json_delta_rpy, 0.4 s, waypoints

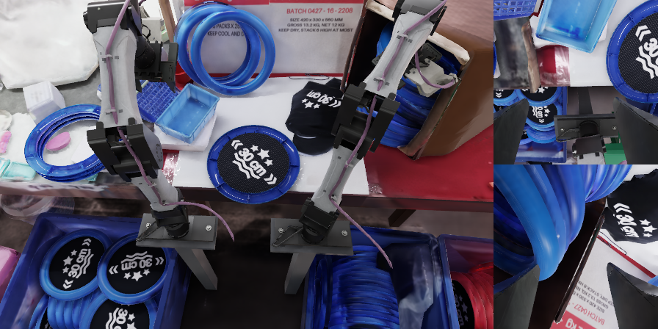R 380 -390 296, 31 -29 -91, -47 78 -41, 69. L 271 231 311, 43 -2 -90, -3 -100 1, 87. Camera -313 -55 872, 53 6 -84, 5 -100 -4

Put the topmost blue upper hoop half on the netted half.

{"right": {"position": {"x": 22.7, "y": -25.4, "z": -9.5}, "rotation": {"roll": 1.8, "pitch": -0.1, "yaw": 2.3}, "grip": 0.79}}
